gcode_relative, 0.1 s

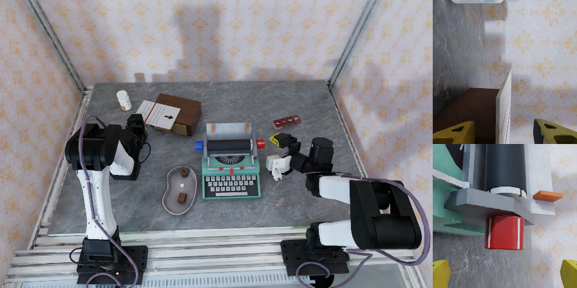R 316 -206 115, 69 64 -34, 44 0 90, 74. L 492 272 78, 99 -4 -9, 9 0 100, 35. Camera -161 14 866, 56 -3 -83, -4 -100 1

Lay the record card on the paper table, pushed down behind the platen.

T1 G91 G1 X0.0 Y0.0 Z0.0 A0.0 B0.0 C0.0 S74.5
T2 G91 G1 X1.1 Y3.0 Z0.2 A0.0 B0.0 C0.0 S35.7
